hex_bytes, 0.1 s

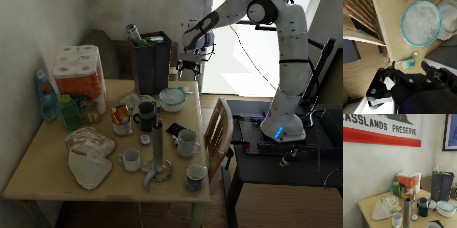R 118 872 1318, -7 98 -16, -97 -3 26, 88. Camera 1000, 2 66 75, 100 -2 0

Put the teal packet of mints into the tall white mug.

79783584480A7E37AA000
